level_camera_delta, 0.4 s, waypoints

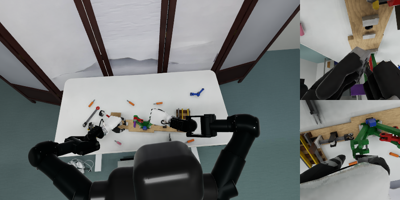R 36 970 380, 3 98 21, -97 -3 25, 18, tips -18 143 184, -14 178 189, -25 143 149, -46 148 144, -68 151 138. L -160 1068 372, 72 68 -12, 22 -7 97, 21, tips 44 120 189, 45 182 194, 49 130 149, 69 135 140, 89 138 130. Camera 1143, 0 88 47, 100 0 0

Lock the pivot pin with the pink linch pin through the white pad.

R656475524493527504507t500500500i500500500m500500500 L451516454511520547507t500500500i500500500
